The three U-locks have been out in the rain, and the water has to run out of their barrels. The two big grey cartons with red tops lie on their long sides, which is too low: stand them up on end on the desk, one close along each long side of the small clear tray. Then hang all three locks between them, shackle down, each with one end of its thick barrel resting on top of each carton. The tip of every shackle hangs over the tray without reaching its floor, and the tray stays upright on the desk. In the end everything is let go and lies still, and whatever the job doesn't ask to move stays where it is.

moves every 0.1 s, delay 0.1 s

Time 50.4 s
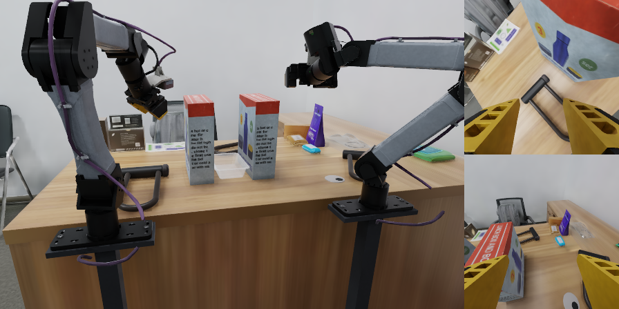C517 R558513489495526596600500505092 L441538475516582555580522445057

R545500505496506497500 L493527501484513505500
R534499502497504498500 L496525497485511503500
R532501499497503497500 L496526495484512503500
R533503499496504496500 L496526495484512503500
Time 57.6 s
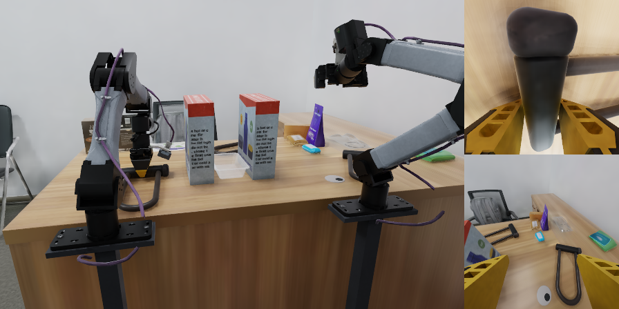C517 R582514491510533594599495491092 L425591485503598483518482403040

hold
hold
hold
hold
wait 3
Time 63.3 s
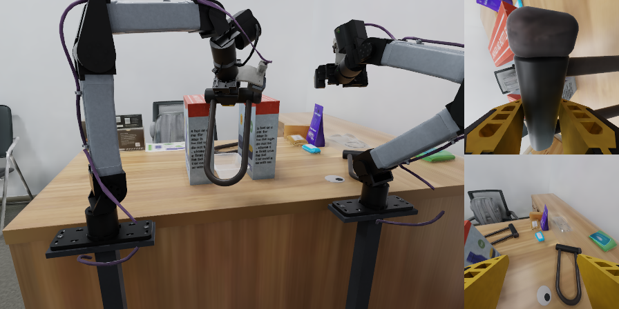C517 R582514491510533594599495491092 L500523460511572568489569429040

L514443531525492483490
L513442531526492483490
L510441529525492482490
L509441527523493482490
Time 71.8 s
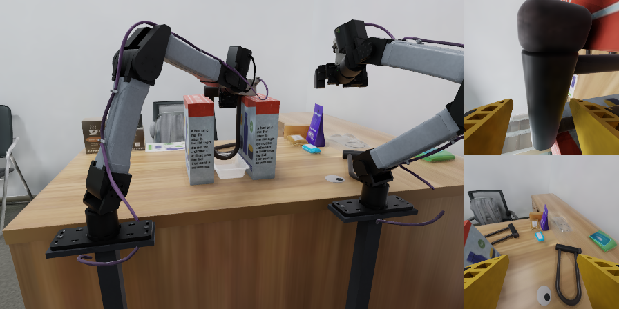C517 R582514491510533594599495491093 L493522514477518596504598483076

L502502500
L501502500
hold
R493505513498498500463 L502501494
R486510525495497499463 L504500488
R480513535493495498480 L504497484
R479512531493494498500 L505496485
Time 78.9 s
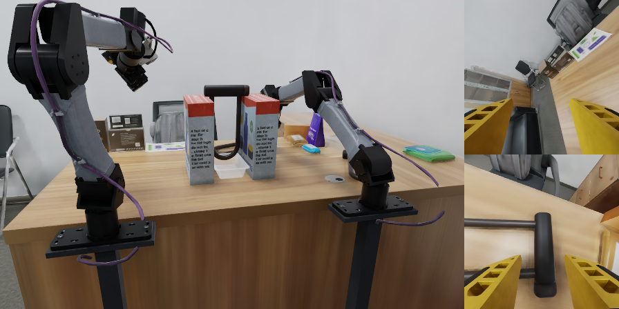C517 R534578579481575564587483547056 L417507486454533583560580501076

R498521516
R496507515504499502500
R495498516506499502500
R496500514505499502500
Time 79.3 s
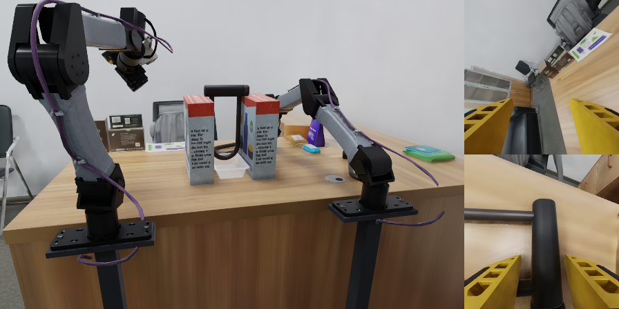C517 R535587580481576562587483547056 L417507486454533583560580501076

R496502514505500502500
R497503512504500502500
R498505511503500501500
R498507510
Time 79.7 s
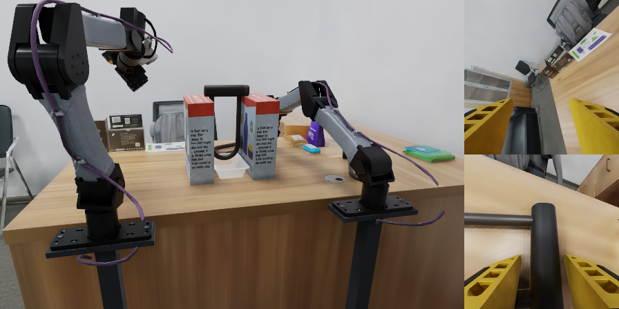C517 R534588582480575563587483547056 L417507486454533583560580501076

R498508510
R499508507
R499507505
R500506503
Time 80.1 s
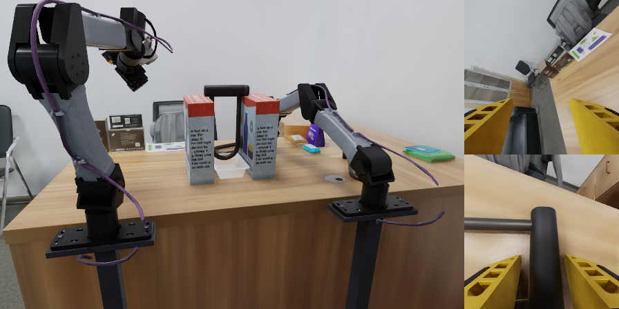C517 R533589584479574564587483547056 L417507486454533583560580501076

R500506503
R500506503
R500506503
R501506503
R501505502
R502505500
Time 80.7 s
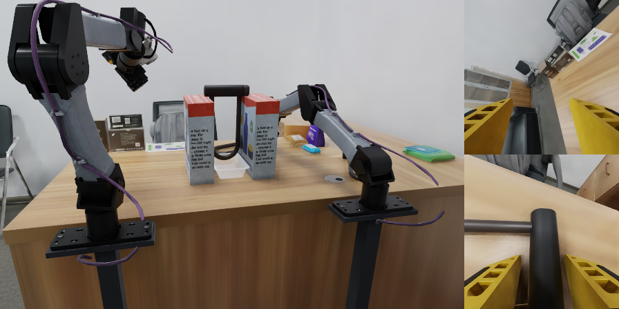C517 R533589585479573565587483547056 L417507486454533583560580501076

R502504499
R502504498
R502504498
R502504499
R502504498
R502504498
R502504498
R502504499
R502504499
R502504499499500499460
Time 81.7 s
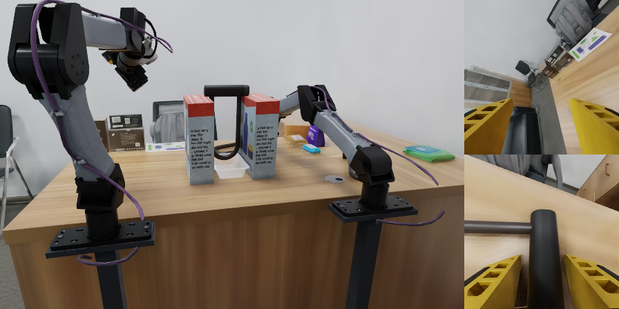C517 R533589585479573565587483547056 L417507486454533583560580501076

R502504499499500499460
R501503498499500499461
R500503497499499500460
R500503498499499500460
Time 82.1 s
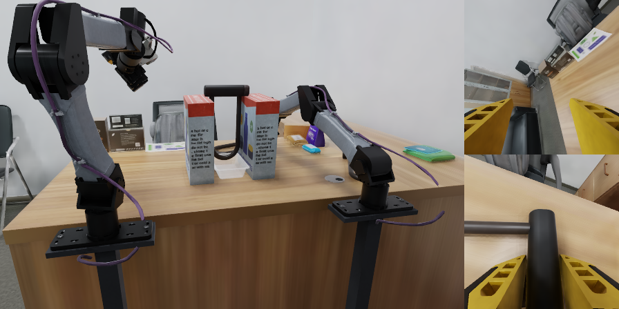C517 R533589586479573566587483546041 L417507486454533583560580501076

R500503497
R500503497
R500503498
R500503497
R500503497
R500503497
R500503498
R500503498
R500503498
R500503497
R500503498
R500503497
R500503498
R500503497
R500481497498500501490
R501460497
R506448497496500510490
R510437498495501518490
R521424501497501526490
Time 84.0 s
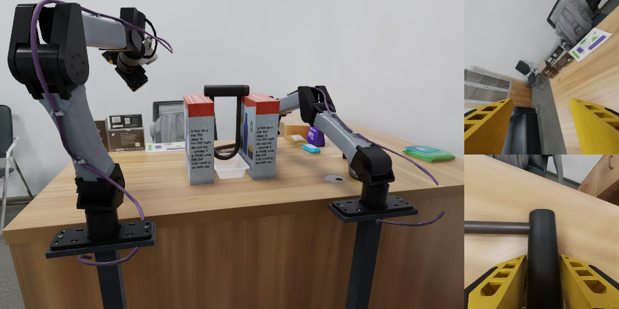C517 R535589584479577560586486548041 L417507486454533583560580501076

R518424504499503524490
R514424506503504519490
R509424507506505514490
R505424509508506512490
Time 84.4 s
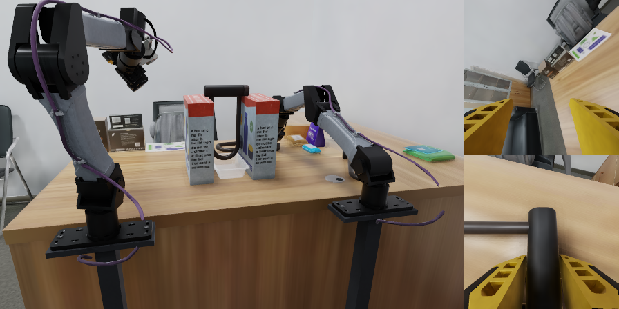C517 R538589582469579553586500550041 L417507486454533583560580501076

R505424509508506511490
R505424510508506511490
R503425510509505511490
R499425513512504510490
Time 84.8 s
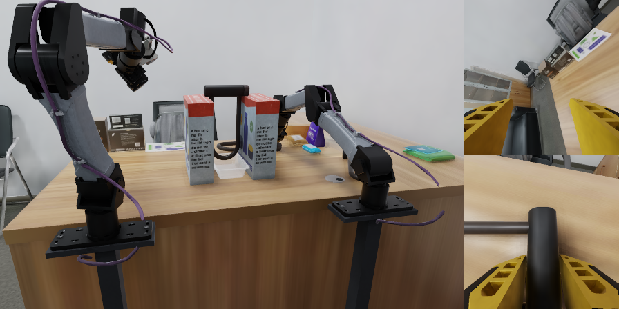C517 R541589581470581550588503547041 L417507486454533583560580501076

R491426515516501509490
R484426517518499508490
R480427518519497507490
R480431518519496507490
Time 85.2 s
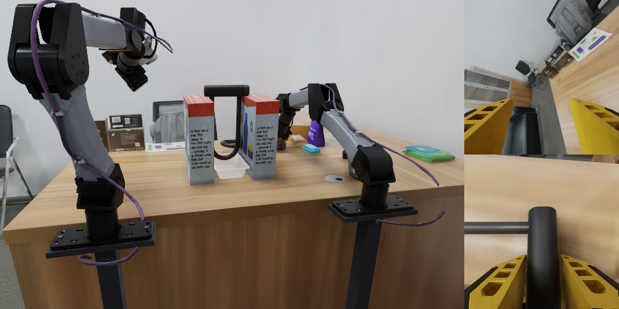C517 R545586580471583549591507541040 L417507486454533583560580501076

R494425517516497513490
R513422513512497520490
R531422510507497526490
R550430503504497527490
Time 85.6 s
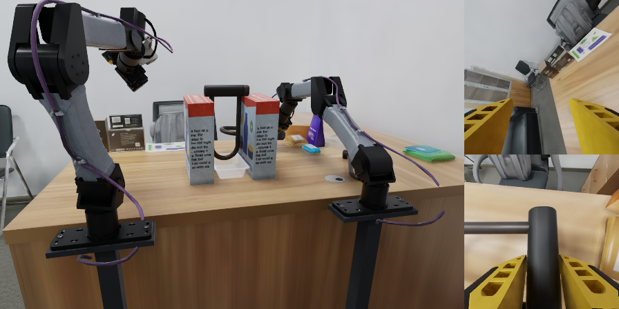C517 R545572581463576553589513543040 L417507486454533583560580501076

R563442497501497525490
R555459487500494520490
R537477477499490516490
R520491470497485514490
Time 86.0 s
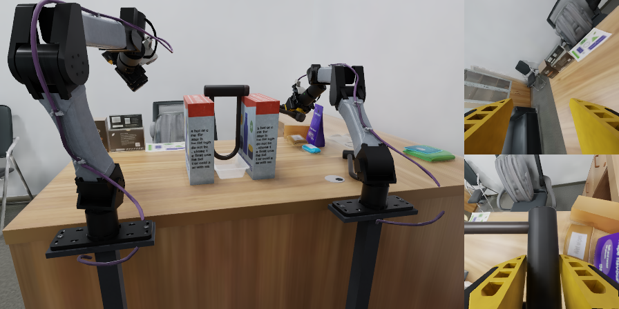C517 R572549582452565559587530538040 L417507486454533583560580501076

R496504475497483511490
R493509471499480510490
R500512466500480508490
R509510459502479508490
